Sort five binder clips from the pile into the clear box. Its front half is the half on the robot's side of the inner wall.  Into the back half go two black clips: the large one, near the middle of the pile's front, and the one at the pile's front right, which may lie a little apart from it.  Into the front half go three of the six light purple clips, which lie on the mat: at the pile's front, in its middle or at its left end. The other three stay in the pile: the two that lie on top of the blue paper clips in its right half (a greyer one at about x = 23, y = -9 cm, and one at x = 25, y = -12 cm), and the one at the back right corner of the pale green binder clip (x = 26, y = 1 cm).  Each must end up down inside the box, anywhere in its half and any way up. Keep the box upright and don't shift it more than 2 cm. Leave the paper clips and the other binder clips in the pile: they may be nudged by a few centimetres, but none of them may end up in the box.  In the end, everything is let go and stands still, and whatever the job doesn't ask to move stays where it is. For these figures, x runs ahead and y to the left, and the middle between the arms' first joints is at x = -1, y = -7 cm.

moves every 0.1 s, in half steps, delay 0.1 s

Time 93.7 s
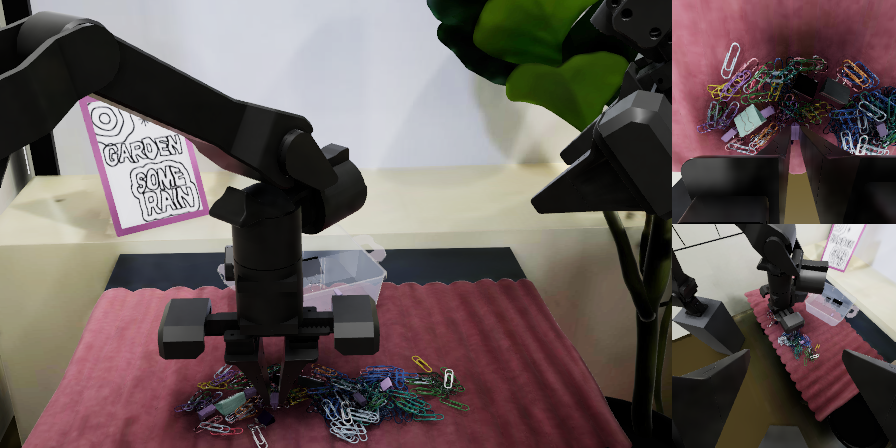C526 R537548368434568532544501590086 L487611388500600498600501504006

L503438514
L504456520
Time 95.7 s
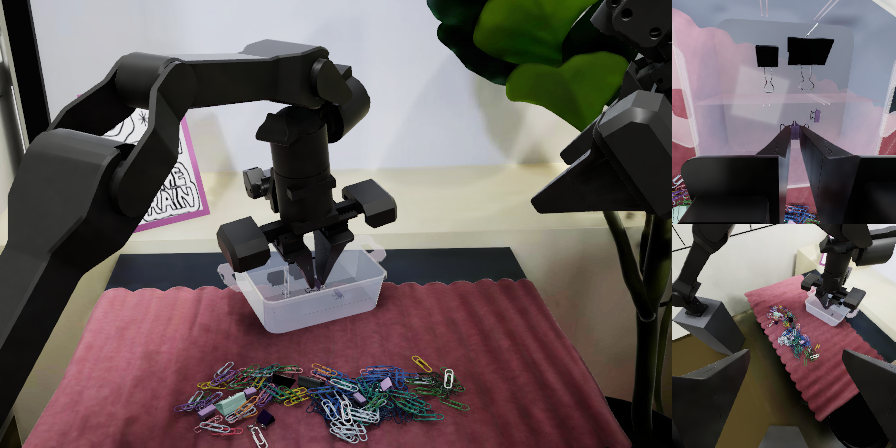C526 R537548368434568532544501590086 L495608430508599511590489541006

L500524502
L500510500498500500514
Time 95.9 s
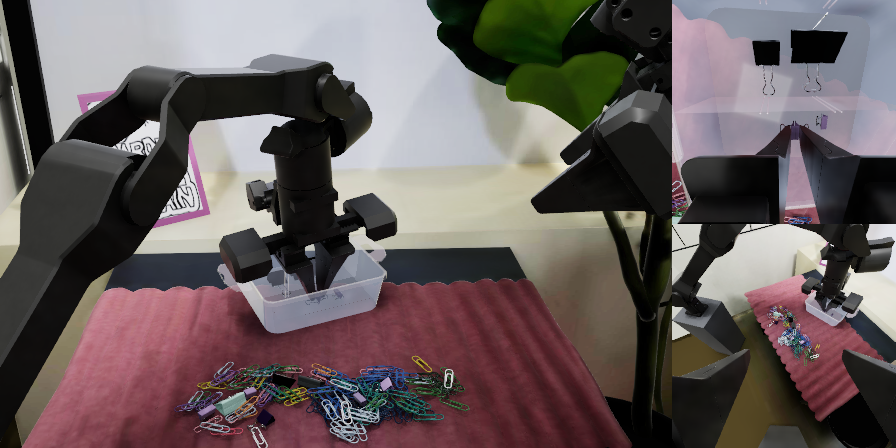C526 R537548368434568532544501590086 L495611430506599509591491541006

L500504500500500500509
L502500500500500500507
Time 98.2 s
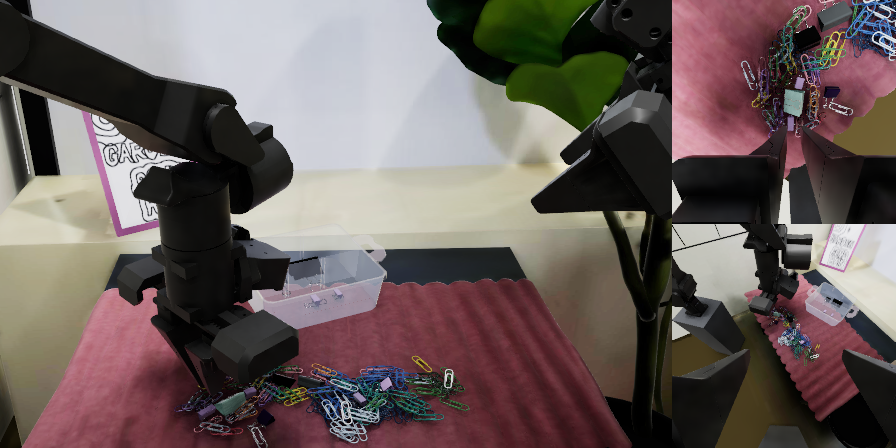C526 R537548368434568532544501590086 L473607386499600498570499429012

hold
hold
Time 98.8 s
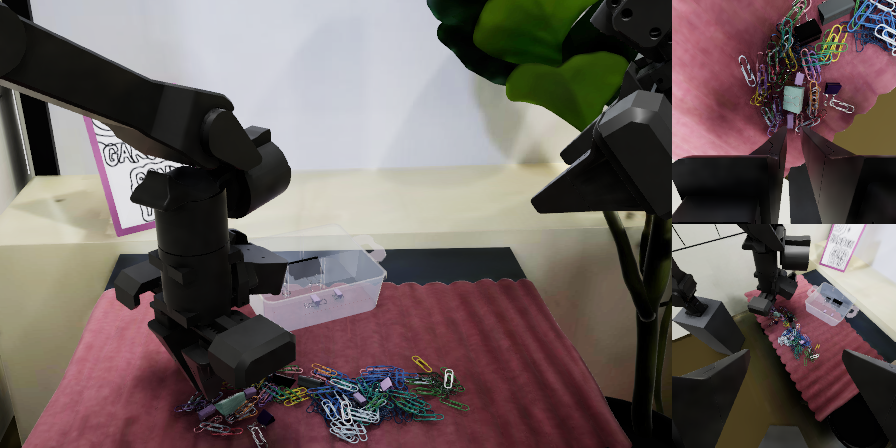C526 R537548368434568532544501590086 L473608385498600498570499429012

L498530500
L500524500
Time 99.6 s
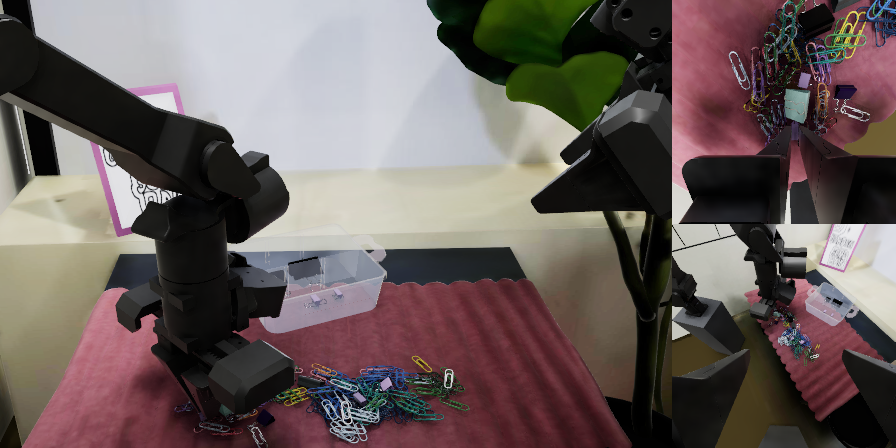C526 R537548368434568532544501590086 L472613385499600499570500429005

L500500500500500500495
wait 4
L500490500
L500478500
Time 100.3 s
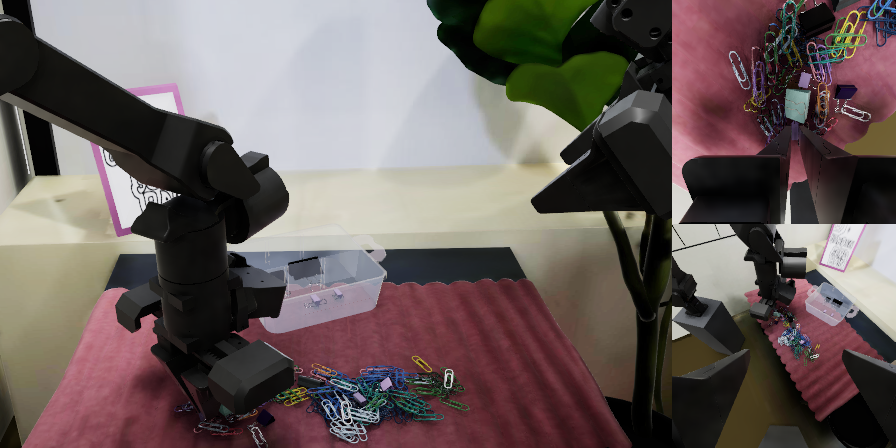C526 R537548368434568532544501590086 L472613385499600499570500429005

L500452502
L503430506
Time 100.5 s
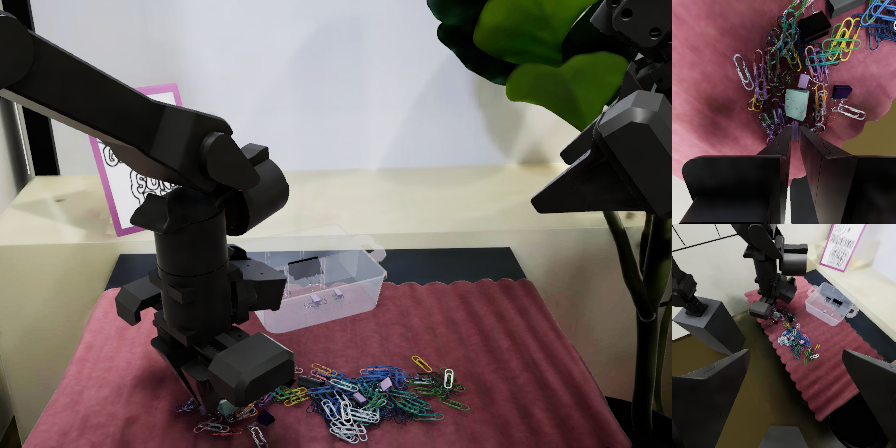C526 R537548368434568532544501590086 L473610386499600499570500429005

L505438513
L508458519
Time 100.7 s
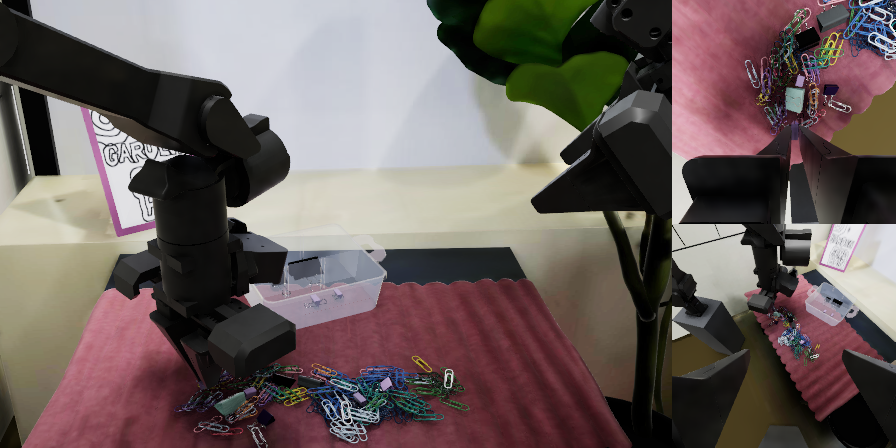C526 R537548368434568532544501590086 L473604386499600499570500429005

L505482513
L503494506
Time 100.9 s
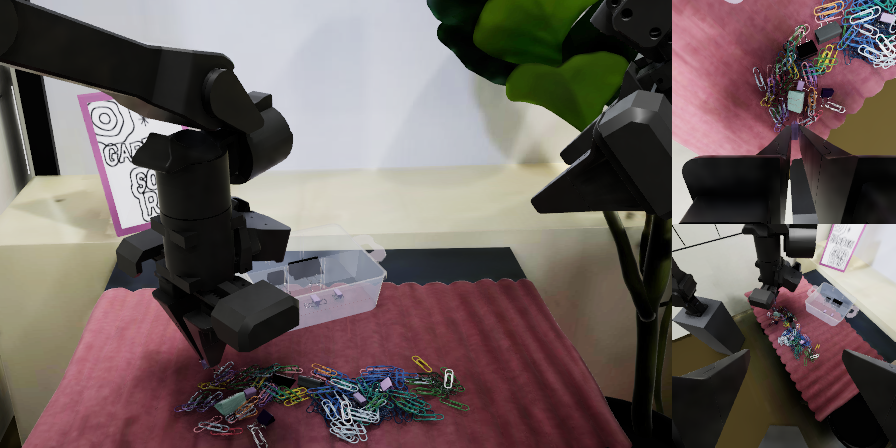C526 R537548368434568532544501590086 L474600388499600499570500429005

hold
hold
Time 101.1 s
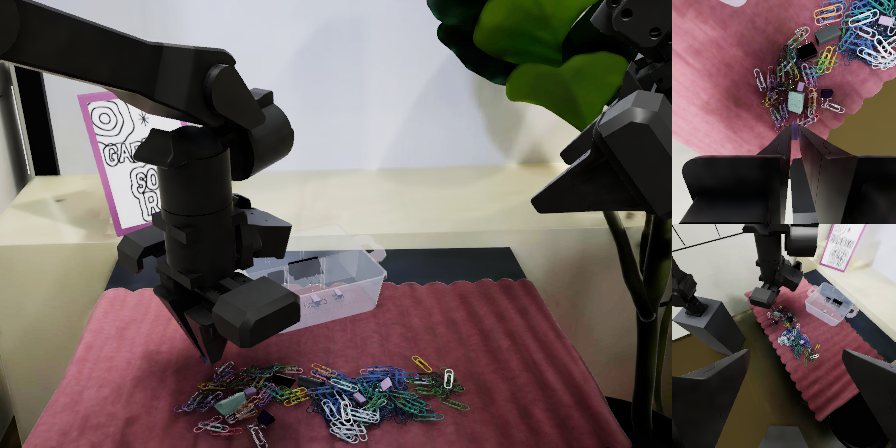C526 R537548368434568532544501590086 L474600388499600499570500429005

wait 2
L507492517500484498495
L515482538501470496495
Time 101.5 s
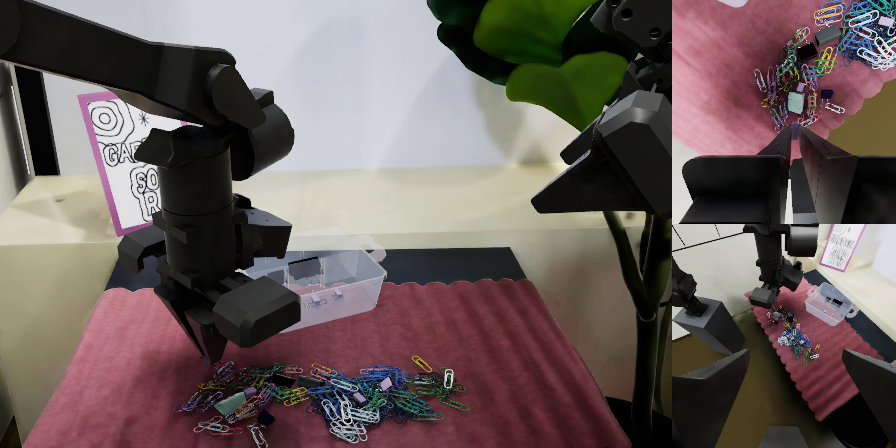C526 R537548368434568532544501590086 L474600389499600499571500429005

L527472566504432489495
L534472583505404485495
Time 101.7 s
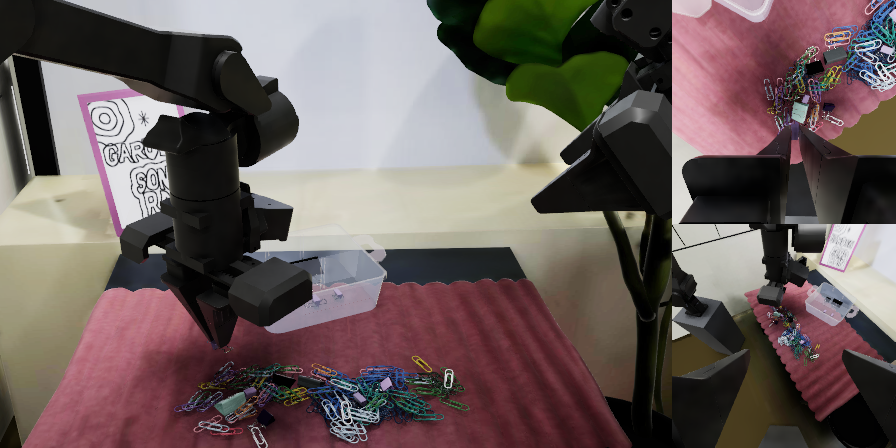C526 R537548368434568532544501590086 L476598394500600500580500440005

L538476590505388483495
L536482591507388484495
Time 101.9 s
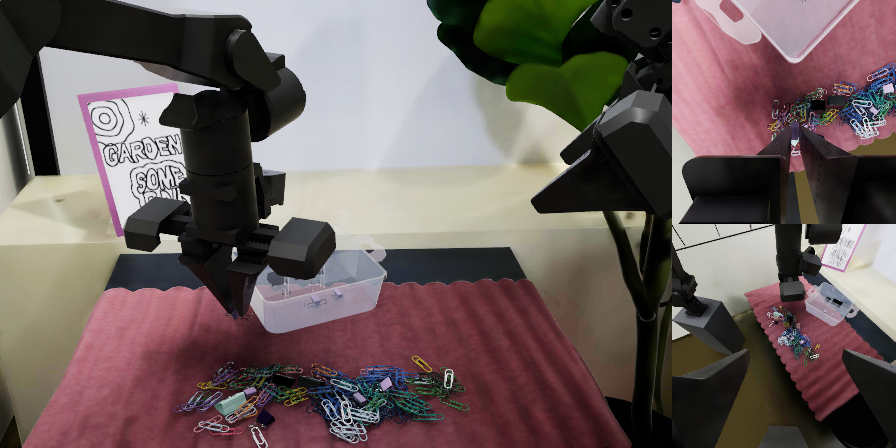C526 R537548368434568532544501590086 L479595403504600503596497473005

L539494598505398485495
L543498608506408487495
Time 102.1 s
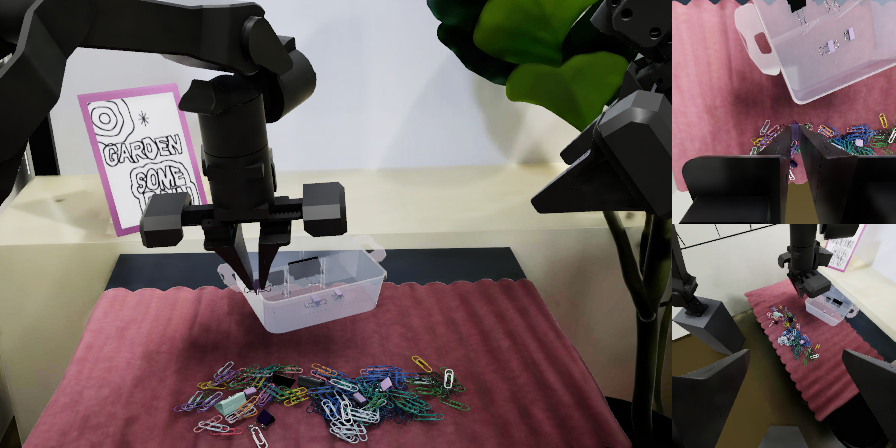C526 R537548368434568532544501590086 L482594412507600507599493511005

L534530583497448496495
L521558555491482504495
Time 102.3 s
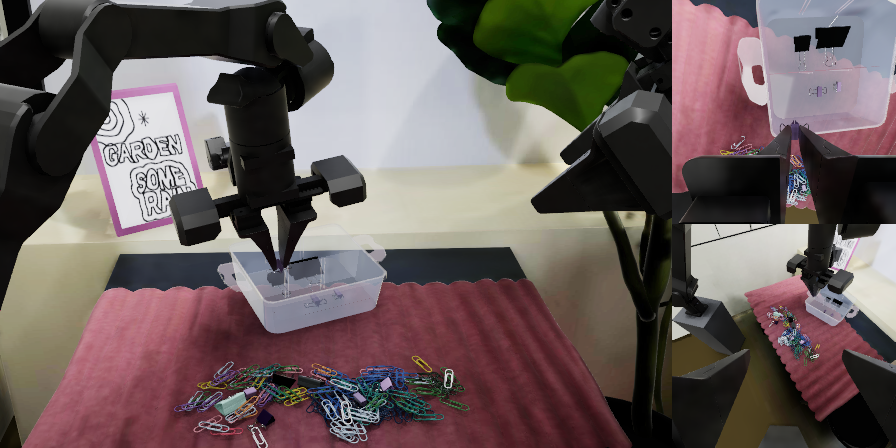C526 R537548368434568532544501590086 L486596422507599510592490538005

L511572524485500507495
L503572507485500507495
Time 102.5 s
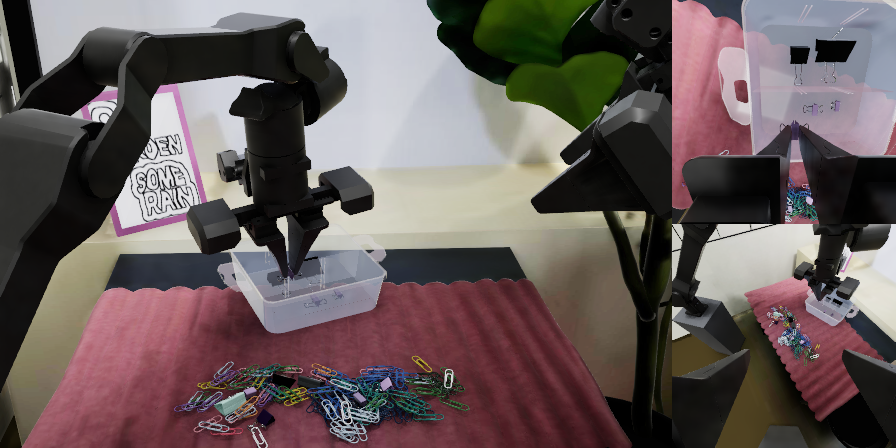C526 R537548368434568532544501590086 L488605426503600505591495541005

L500550502491500504495
L500532500
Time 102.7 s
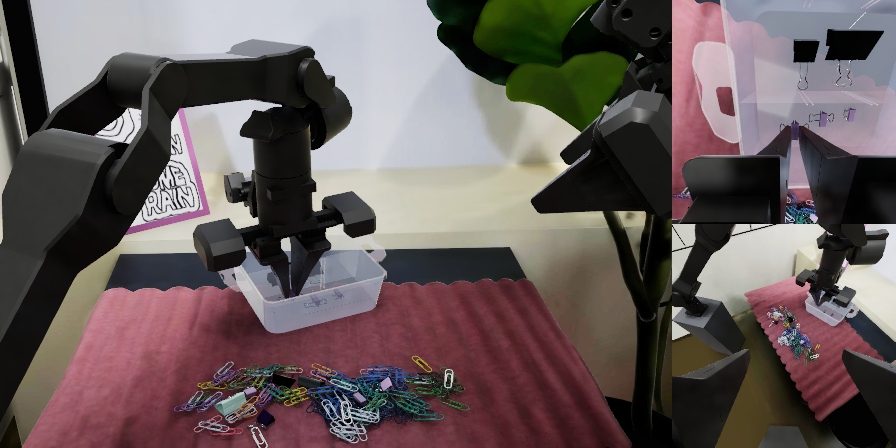C526 R537548368434568532544501590086 L488609426502600501591498541005

L500512500498500500514
L500504500498500500508
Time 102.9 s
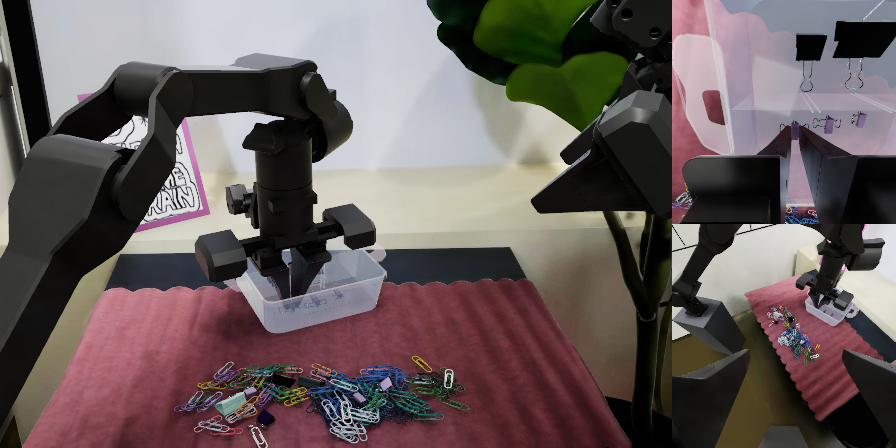C526 R537548368434568532544501590086 L488612426501600501591499541005

L500498500500500500507
L500500502500500500495
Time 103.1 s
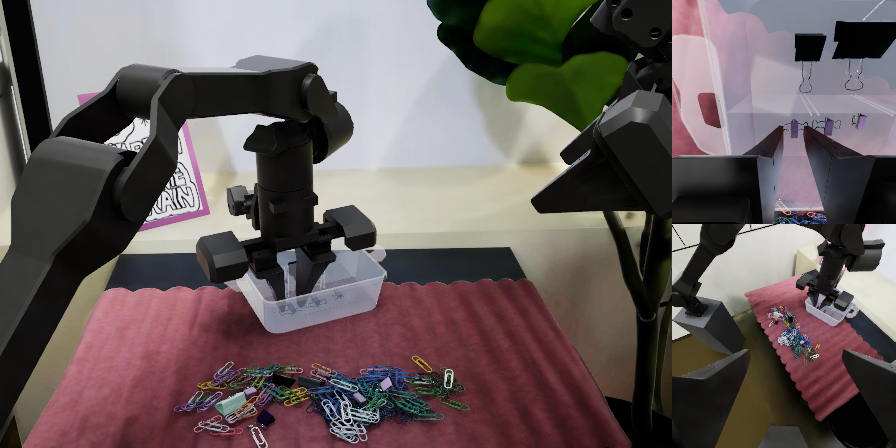C526 R537548368434568532544501590086 L488612426501600500591499541014

hold
hold
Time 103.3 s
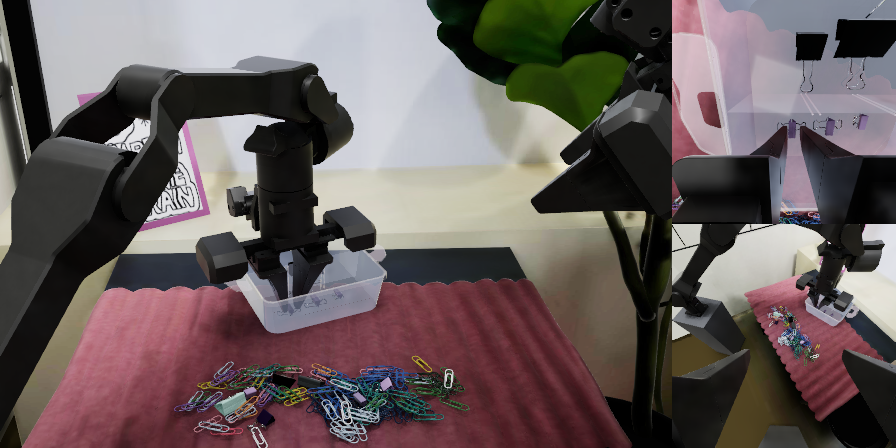C526 R537548368434568532544501590086 L488612426501600500591499541011

hold
hold
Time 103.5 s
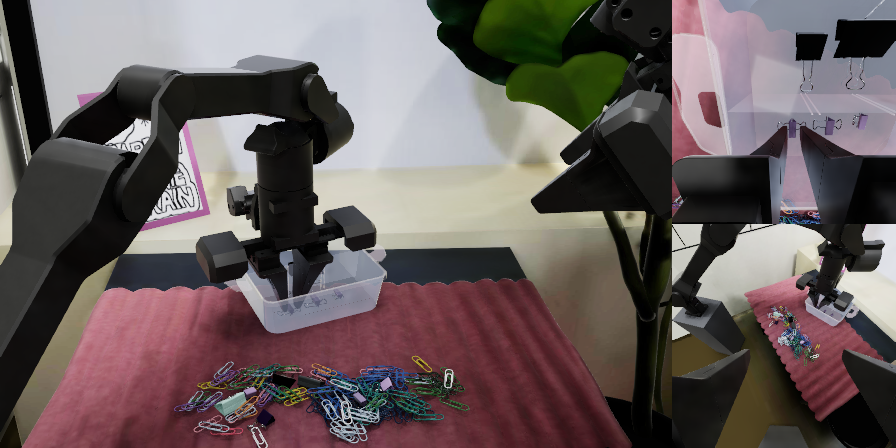C526 R537548368434568532544501590086 L488612426501600500591499541011

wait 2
L500484500504500499500
L500468500506500497500
L497434496513500493528
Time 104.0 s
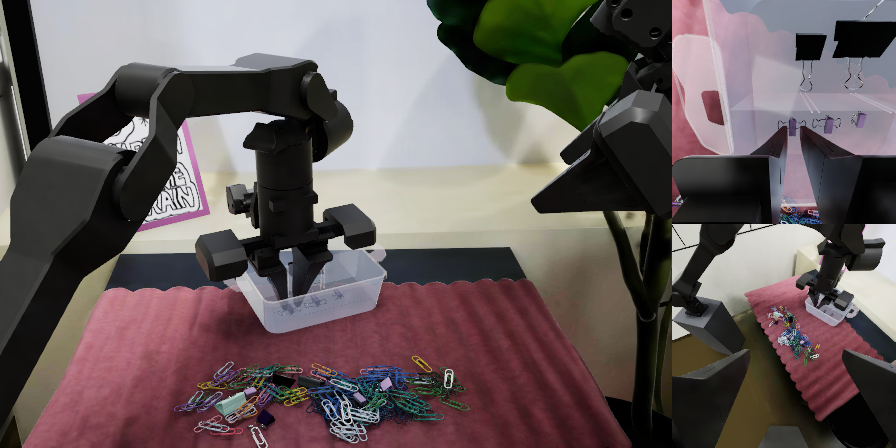C526 R537548368434568532544501590086 L488610426502600501591498541011

L497406494518500490528
L484404472513498493516
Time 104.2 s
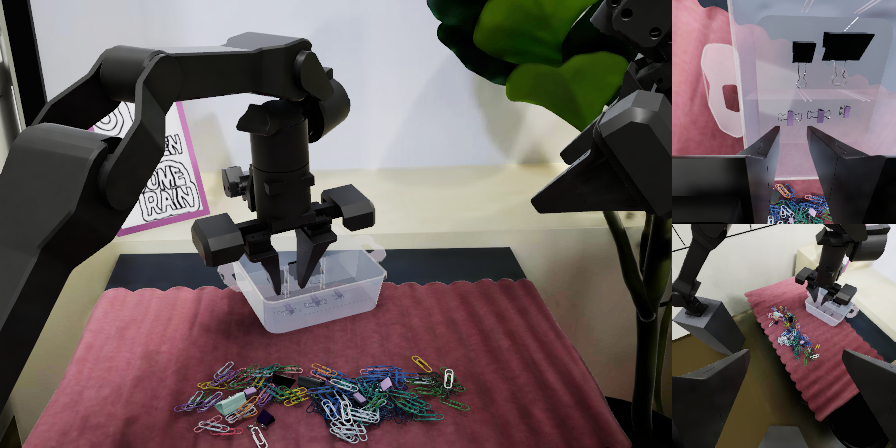C526 R537548368434568532544501590086 L488603426504600506591494541033

L476412452507500497500
L474442450
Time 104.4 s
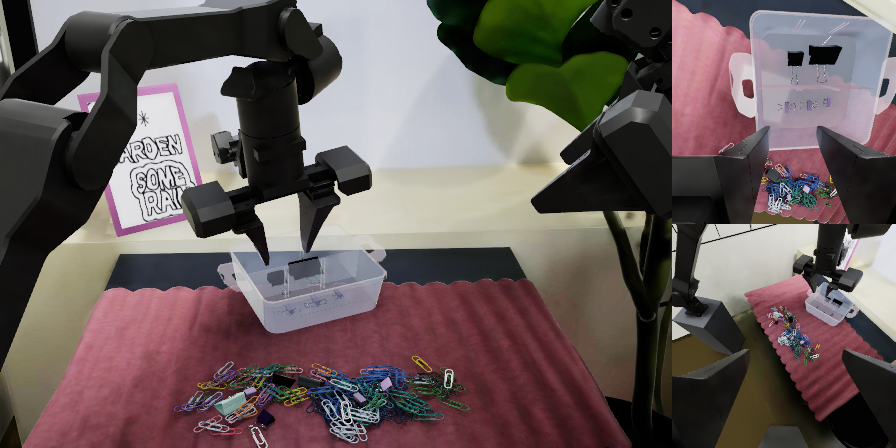C526 R537548368434568532544501590086 L486593423507599511591490541041

L479462463
L490484482
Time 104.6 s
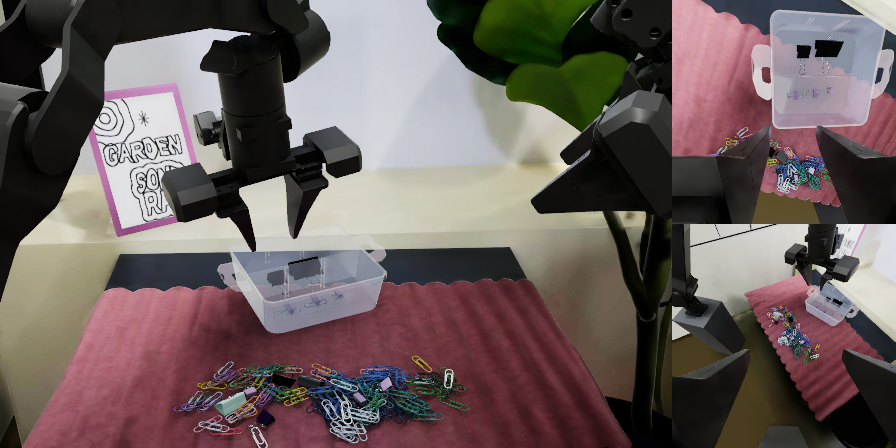C526 R537548368434568532544501590086 L484587419507599511591489541041

L497496493
hold
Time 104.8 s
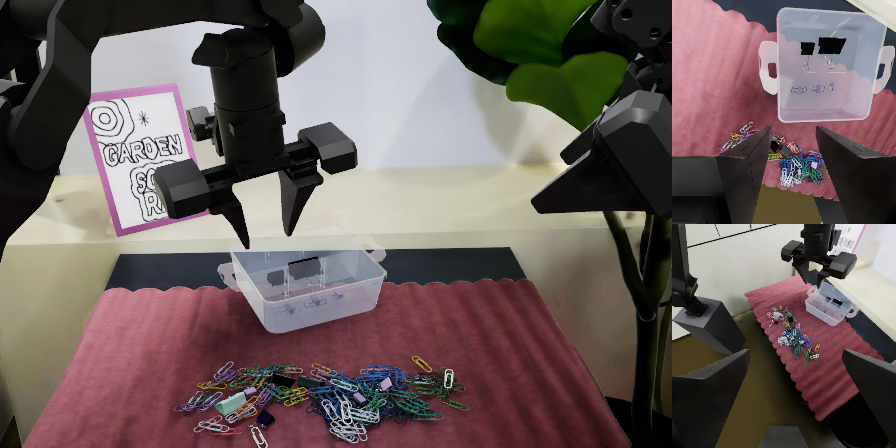C526 R537548368434568532544501590086 L483586417507599511591489541041

hold
hold
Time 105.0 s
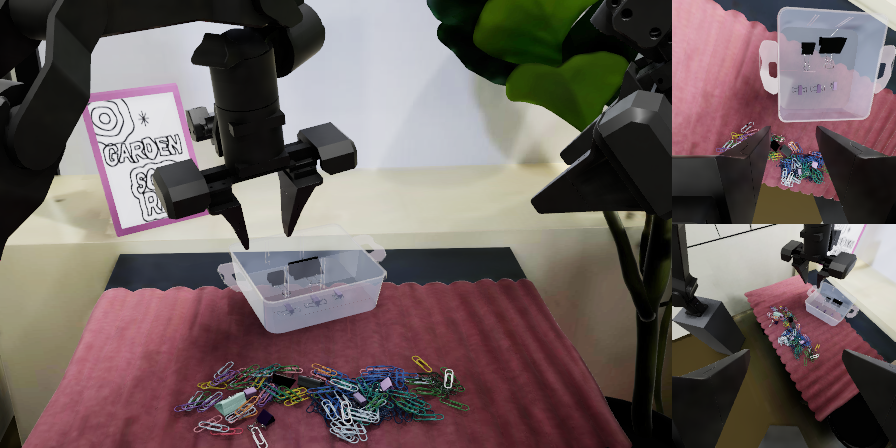C526 R537548368434568532544501590086 L483586417507599511591489541041

hold
hold
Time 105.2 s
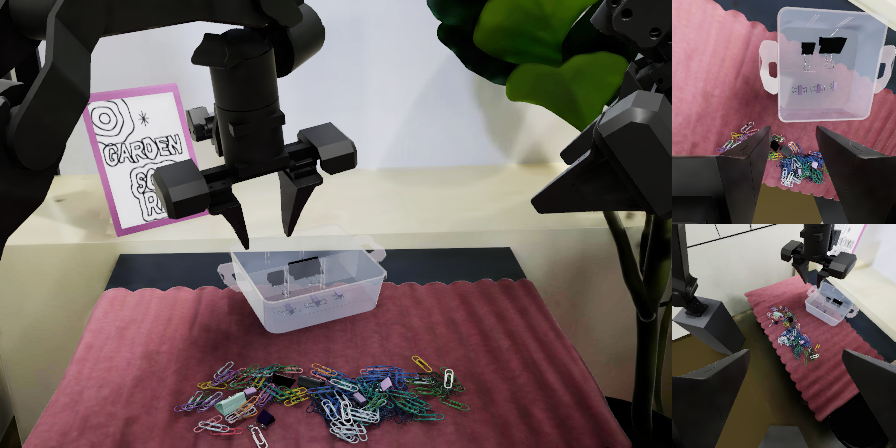C526 R537548368434568532544501590086 L483586417507599511591489541041

hold
hold
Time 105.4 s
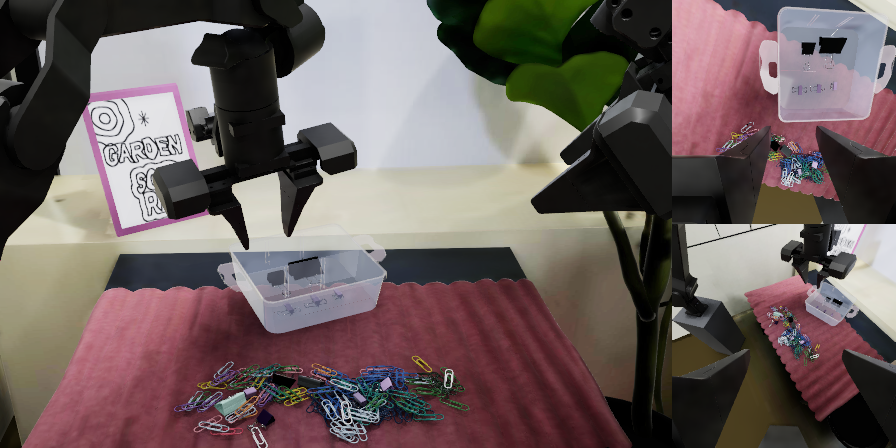C526 R537548368434568532544501590086 L483586417507599511591489541041

hold
hold
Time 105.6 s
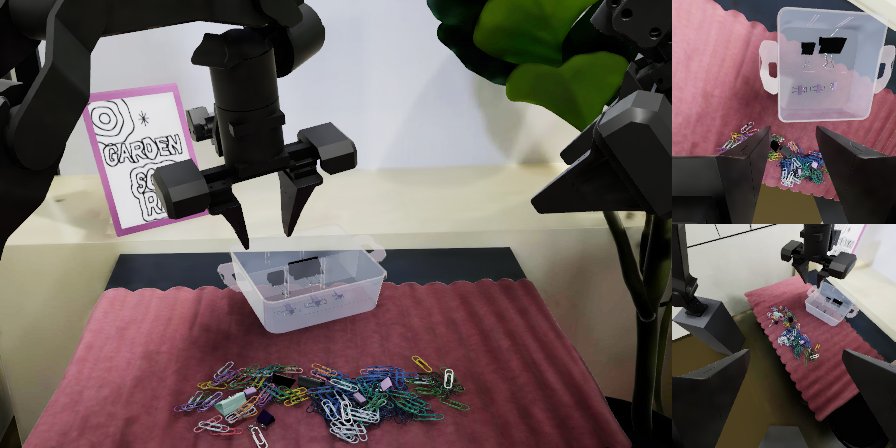C526 R537548368434568532544501590086 L483586417507599511591489541041

hold
hold
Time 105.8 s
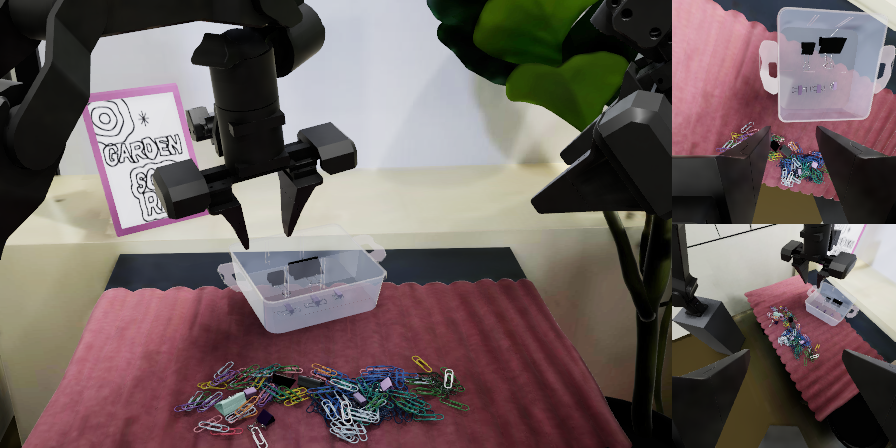C526 R537548368434568532544501590086 L483586417507599511591489541041

hold
hold
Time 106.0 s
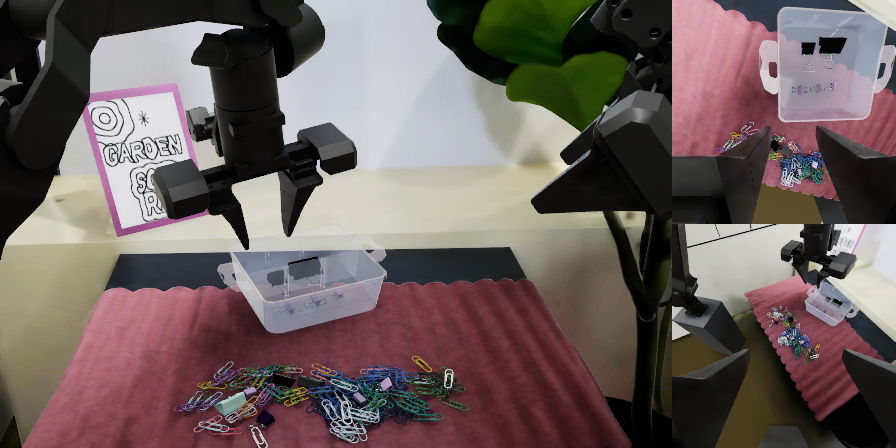C526 R537548368434568532544501590086 L483586417507599511591489541041

done
